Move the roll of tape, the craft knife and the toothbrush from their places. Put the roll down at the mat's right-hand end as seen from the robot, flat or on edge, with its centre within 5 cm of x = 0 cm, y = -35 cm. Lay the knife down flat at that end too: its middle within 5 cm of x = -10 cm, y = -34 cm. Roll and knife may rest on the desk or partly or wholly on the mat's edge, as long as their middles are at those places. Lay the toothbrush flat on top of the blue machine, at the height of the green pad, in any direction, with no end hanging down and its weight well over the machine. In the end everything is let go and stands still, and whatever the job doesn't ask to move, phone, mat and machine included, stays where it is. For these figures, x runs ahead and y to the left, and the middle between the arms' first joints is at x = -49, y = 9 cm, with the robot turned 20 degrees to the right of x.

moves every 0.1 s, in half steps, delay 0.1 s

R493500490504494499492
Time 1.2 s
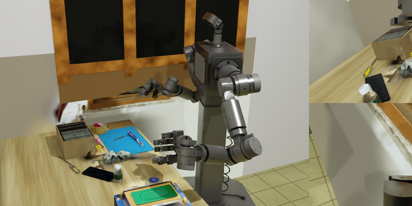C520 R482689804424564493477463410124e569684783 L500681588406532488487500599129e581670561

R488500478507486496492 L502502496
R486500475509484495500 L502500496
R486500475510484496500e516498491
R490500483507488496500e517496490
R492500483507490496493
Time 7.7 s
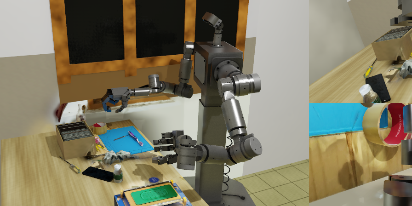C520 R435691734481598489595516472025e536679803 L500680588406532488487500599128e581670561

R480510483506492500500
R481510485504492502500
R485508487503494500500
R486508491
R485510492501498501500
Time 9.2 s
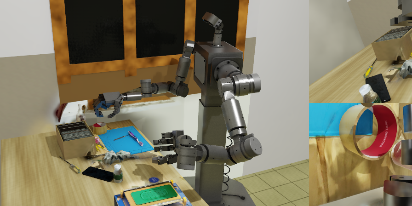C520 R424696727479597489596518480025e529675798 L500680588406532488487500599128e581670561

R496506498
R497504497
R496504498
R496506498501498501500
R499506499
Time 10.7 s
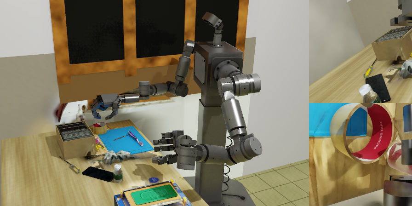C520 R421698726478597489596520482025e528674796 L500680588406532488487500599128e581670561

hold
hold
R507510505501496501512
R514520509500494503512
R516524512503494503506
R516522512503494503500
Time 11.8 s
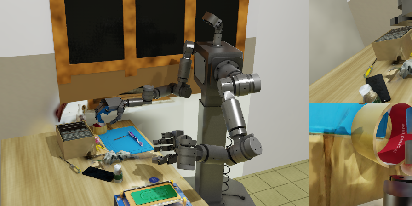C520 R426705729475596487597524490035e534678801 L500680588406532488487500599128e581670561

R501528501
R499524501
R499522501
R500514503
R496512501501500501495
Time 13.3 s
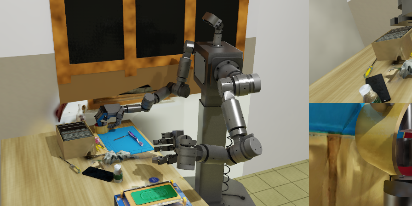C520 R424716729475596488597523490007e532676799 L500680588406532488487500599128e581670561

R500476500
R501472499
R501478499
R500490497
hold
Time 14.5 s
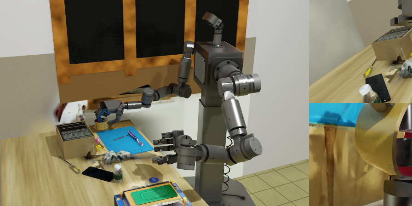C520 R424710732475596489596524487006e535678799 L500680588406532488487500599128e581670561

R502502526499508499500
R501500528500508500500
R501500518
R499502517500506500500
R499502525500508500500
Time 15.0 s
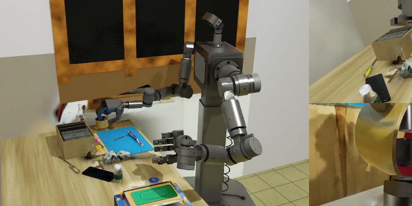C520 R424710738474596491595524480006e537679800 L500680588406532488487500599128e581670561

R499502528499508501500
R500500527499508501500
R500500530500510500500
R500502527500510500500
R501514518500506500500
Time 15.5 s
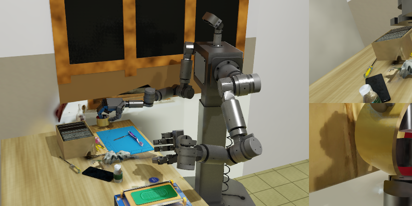C520 R424711745473596493593524473006e540680801 L500680588406532488487500599128e581670561

R501524510
R500522508501502499500
R498516504
R500514500
R499508501500500500510
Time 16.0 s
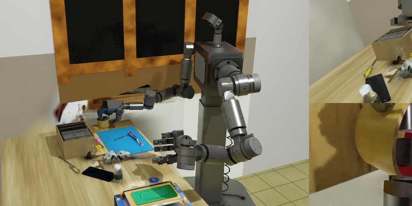C520 R424715748474596493592523470006e540681801 L500680588406532488487500599128e581670561

R500502500500500500510
R500500500500500500510
hold
hold
hold
R508492500500500500515
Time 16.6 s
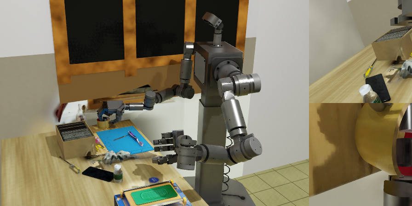C520 R424716748474596493593523470008e540681801 L500680588406532488487500599128e581670561

R518484502500500500515
R514490501499500501507
R514490501500500500517
R518484502500500500516
R513488499497500500508
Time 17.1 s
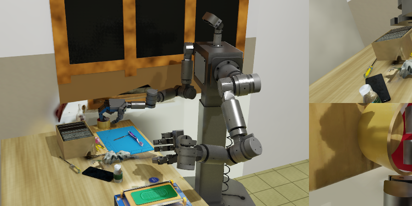C520 R427712748473596494592524470034e544682802 L500680588406532488487500599128e581670561

R514490501500500500517
R518484502500500500516
R514490501499500499507
R504486499
R501476499
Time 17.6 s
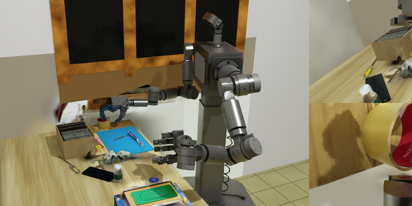C520 R431709749473596494592524470051e547683803 L500680588406532488487500599128e581670561

R501472499
R500472500
R500470500
R500478500
R499492499
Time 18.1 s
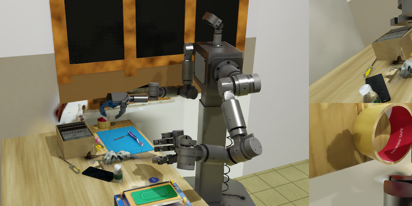C520 R431702749473596494592524470052e546683805 L500680588406532488487500599128e581670561

hold
hold
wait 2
L494502511504496496490
L490502522506490492490
L489500526506490492506e516500497
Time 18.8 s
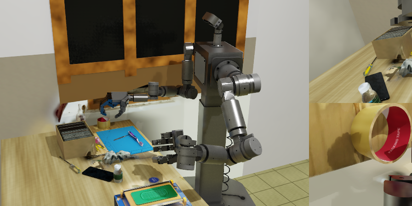C520 R431702748473596493592524470052e546683805 L500681589407535486484499599114e581671561

L487500525509490492500e519496491
L492502521507492493500
L490500522506492495495
L490502525508490490495
L489502526509488492500e504508510
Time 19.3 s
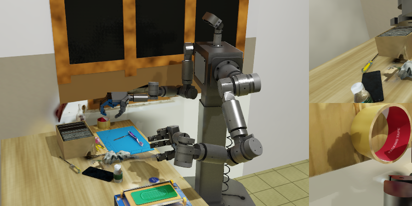C520 R431701748473596493592524470052e546683805 L497681595412543480475493597112e583672563

L486500526507488493500e505508512
L490500522506492492500
L490500522507492493495
L489502524507490493495
L489502526509490492500
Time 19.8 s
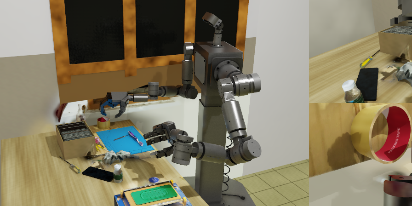C520 R431701748473596493592524470052e546683805 L494681602418551475465489593106e583674566

L489500526508490490500
L492500521506492492500
L489500521507490493495
L487500525507488493495
L489500526507490493500
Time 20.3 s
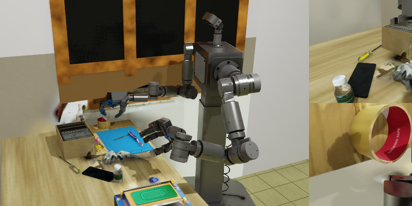C520 R431701748473596493592524470052e546683805 L491682608425559472456486589100e582677571

L489502526508490490500
L490500522506492492500
L489500521506492495495
L489502524507490493495
L489500526509488492500
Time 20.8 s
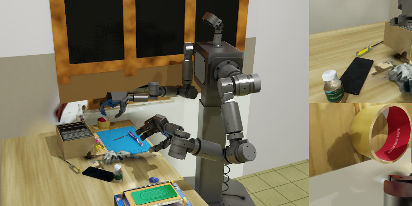C520 R431701748473596493592524470052e546683805 L489682614432567470447484583094e581679576

L489500526509488492500
L490500522507492493500
L490500522506492492495
L487502525508490490495
L487502525509488492500
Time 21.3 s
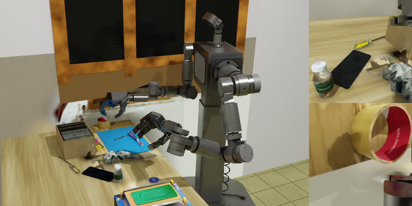C520 R431701748473596493592524470052e546683805 L486683621441574469438483577087e580681582

L487500525507488493500
L490500522505492493500
L490502522506492492495
L489500524509490492495
L489500526509488492500
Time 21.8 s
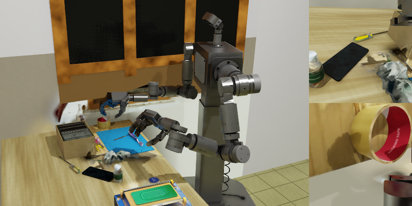C520 R431701748473596493592524470052e546683805 L483683627450581469430483569081e579683588

L487500525506488492500
L489500521505492493500
L490500522507492493495
L490502525509490492495
L489500526509490492500
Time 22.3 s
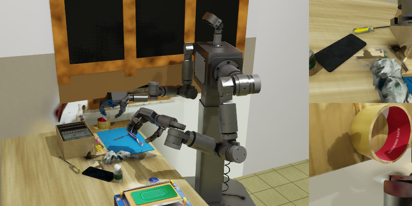C520 R431701748473596493592524470052e546683805 L480683633459586470423484561075e578684595

L487500525508488490500
L489500521505490493500
L490500522506492495495
L490502525509490492495
L489500526508488490500
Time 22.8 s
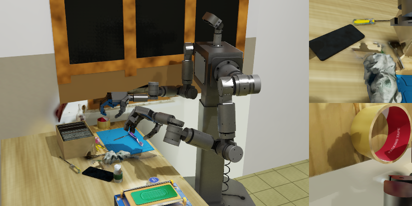C520 R431701748473596493592524470052e546683805 L478684639469591473416487553069e577684602

L487500525508490490500
L489500521506492495500
L489502521506490495495
L490502525508490490495
L489500526508490490500
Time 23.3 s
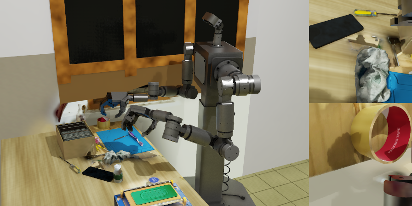C520 R431701748473596493592524470052e546683805 L475684646478595477411490544063e575684610

L486500526509488492500
L490500522507490493500
L492500521507492493496
L490502525506490492500
L489502526506490492500
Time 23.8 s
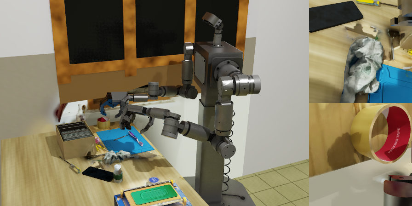C520 R431701748473596493592524470052e546683805 L472684652488598482406495535058e574683619

L489500526507490493500
L489500524507490493500
L490502525507490493494
L492504526506490495495
L493504528506492495500
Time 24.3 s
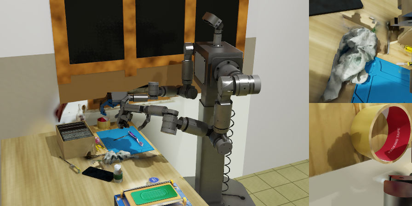C520 R431701748473596493592524470052e546683805 L469684659495599488403499526050e574680628

L493504528506492495500
L492504526506490495500
L493504528506490495500
L495502518504494496500
L498504518503496497496
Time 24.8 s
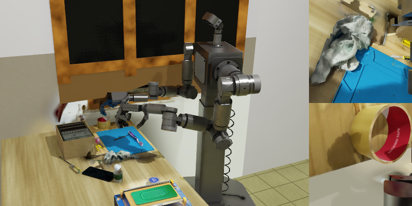C520 R431701748473596493592524470052e546683805 L467685666501600493402502518049e575677637

L496506522503494500500
L496506528504492499500
L496506528504492499500e514484533
L496506528504492499500
L497506530504492499500
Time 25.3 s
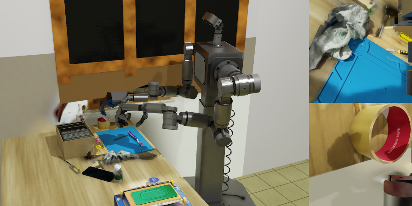C520 R431701748473596493592524470052e546683805 L466687672502600496401503512044e578675643

L497506527503494497500
L497506524503494497500
L499506525501494501500
L500508527500494503500e513502496
L500510527501496501500e510504493
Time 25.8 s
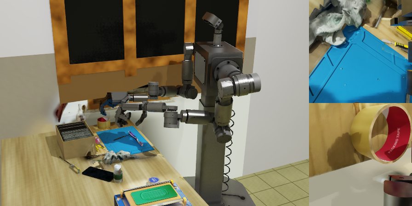C520 R431701748473596493592524470052e546683805 L466688679503600499400503506044e581672648

L499510525500496503500
L499510525501494504500
L500508527501494504500
L500508527
L500508524501496501500
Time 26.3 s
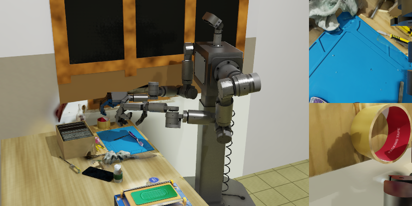C520 R431701748473596493592524470052e546683805 L465691686500600499400500501045e584672648

L500508524500494503500
L502508526500494503500
L502508526501496504500
L502508526501496504500e496506487
L500510527498496504500
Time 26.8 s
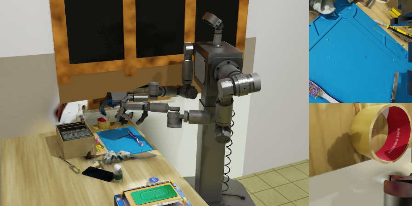C520 R431701748473596493592524470052e546683805 L466693693498600500400498497045e585672648

L500508527498496504500
L500508524501494504500
L500508521
L499506520500496503500
L499504520
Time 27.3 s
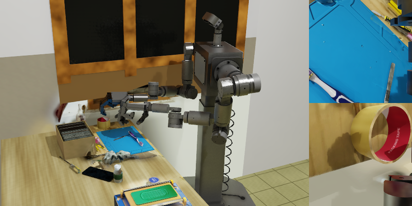C520 R431701748473596493592524470052e546683805 L466696699495600500400495493045e583673646

L501504518500498503500
L501506516500496503500
L499504514
L501504513500498503500
L499502511
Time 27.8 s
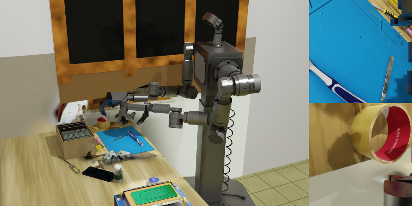C520 R431701748473596493592524470052e546683805 L466697704493600500401493490045e581672646

L499502511
L500502508499498501500
L500502508
L500502508501498501500
L501502507
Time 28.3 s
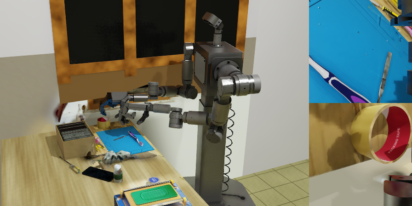C520 R431701748473596493592524470052e546683805 L466698706491600499401491489045e579672646

L500502506
L500502506499498501500
L498502504
L500500506
L501500504
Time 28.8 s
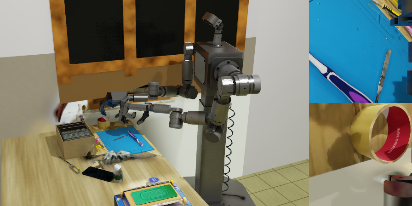C520 R431701748473596493592524470052e546683805 L466699708491600499401491488045e578671646

L501502504
L500502503501498501500
L498500504
L500502506
L501502504
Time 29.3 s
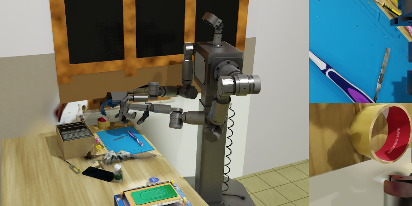C520 R431701748473596493592524470052e546683805 L466699709490599499401490487045e578671646

L500500503
L498500504
L498500504499498501500
hold
hold
